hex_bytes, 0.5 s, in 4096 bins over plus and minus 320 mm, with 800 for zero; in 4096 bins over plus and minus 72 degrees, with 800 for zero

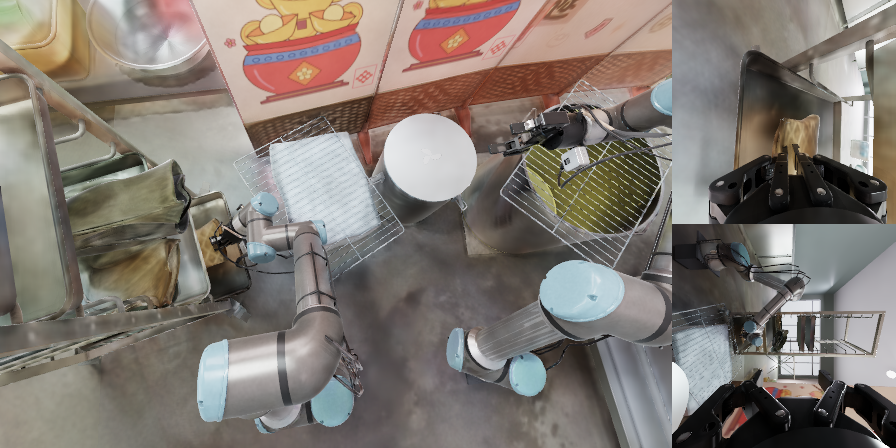R 395 584 324, -99 7 -14, -7 -100 -1, 88. L -346 1046 146, -64 71 -30, -64 -71 -30, 11. Camera 1302, 6 97 22, 100 -6 0

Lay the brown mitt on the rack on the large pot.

80080080080080080001483A7F976E7DC7F880FFFF
